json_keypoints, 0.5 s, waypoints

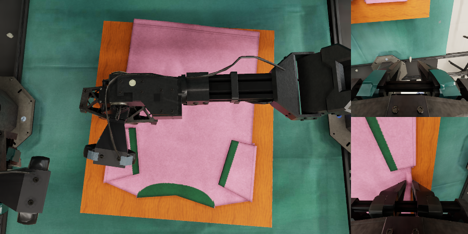R -3 131 109, 3 18 -98, 14 97 18, 11. L -145 295 223, 1 0 -100, -99 13 -1, 36. Camera -142 -4 782, 19 2 -98, 1 -100 -2
{"right": {"points": [-6.3, 109.7, 227.1, -5.3, 116.1, 106.2, -1.0, 146.7, 112.0]}, "left": {"points": [-146.4, 295.3, 342.9, -173.3, 298.8, 222.7, -117.3, 291.4, 223.2]}}

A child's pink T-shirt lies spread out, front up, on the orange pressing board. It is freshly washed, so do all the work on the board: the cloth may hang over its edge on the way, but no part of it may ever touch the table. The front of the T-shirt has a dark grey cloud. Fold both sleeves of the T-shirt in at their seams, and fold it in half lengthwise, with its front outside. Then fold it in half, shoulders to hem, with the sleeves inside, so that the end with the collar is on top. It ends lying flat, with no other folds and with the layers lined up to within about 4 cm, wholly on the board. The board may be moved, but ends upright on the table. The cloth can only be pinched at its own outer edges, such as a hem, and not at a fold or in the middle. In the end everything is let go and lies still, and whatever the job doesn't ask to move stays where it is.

{"right": {"points": [-8.1, 90.4, 281.6, -6.9, 106.1, 162.2, -4.1, 125.5, 166.5]}, "left": {"points": [-146.3, 295.5, 343.1, -173.8, 298.9, 222.8, -116.8, 291.4, 223.3]}}
